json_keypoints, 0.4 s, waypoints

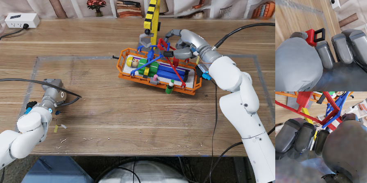R 602 -66 244, 20 75 -63, -97 26 0, 34, tips -36 -148 228, -32 -191 229, -10 -145 132, 11 -149 125, 27 -153 115. L 556 393 38, 56 66 -49, 78 -62 5, 20, tips -26 151 233, -27 179 233, -4 146 139, 19 148 135, 33 153 123. Camera 38 34 879, 52 -1 -86, -2 -100 0
{"right": {"points": [578.7, -156.3, 319.2, 628.5, -73.1, 243.4, 576.1, -59.2, 243.6], "thumb": [-35.9, -147.6, 228.0], "index": [-32.3, -191.1, 229.4], "middle": [-9.8, -145.2, 131.8], "ring": [10.7, -148.8, 125.1], "little": [26.9, -153.2, 115.1]}, "left": {"points": [489.0, 313.3, 97.1, 571.9, 380.7, 39.0, 540.7, 405.4, 36.8], "thumb": [-26.0, 150.6, 232.7], "index": [-26.7, 179.2, 233.3], "middle": [-3.9, 145.8, 139.0], "ring": [18.5, 147.7, 135.1], "little": [32.7, 152.6, 122.8]}}

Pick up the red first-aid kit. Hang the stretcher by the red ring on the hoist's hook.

{"right": {"points": [577.5, -156.7, 319.6, 611.1, -69.3, 243.9, 591.8, -64.1, 243.9], "index": [-32.2, -191.0, 229.4], "middle": [-9.8, -145.2, 131.7], "little": [26.9, -153.3, 115.1]}, "left": {"points": [489.1, 313.3, 89.3, 564.1, 386.9, 30.5, 548.4, 399.2, 29.3], "thumb": [-26.0, 150.6, 232.8], "middle": [-3.8, 145.7, 139.1], "little": [32.7, 152.7, 122.8]}}
